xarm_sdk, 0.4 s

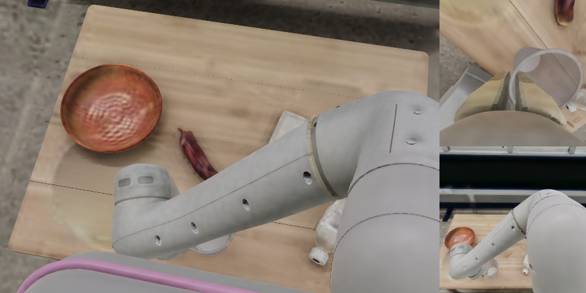R 366 143 104, 11 -11 -99, 70 -69 16, 6. Camera 131 43 1068, 40 7 -91, 17 -98 0
arm.set_servo_cartesian([365.5, 143.3, 103.5, 171.0, 0.0, 45.3])
arm.set_gripper_position(37)

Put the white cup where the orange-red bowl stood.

arm.set_servo_cartesian([366.3, 141.9, 126.9, 171.0, 0.0, 45.3])
arm.set_gripper_position(0)
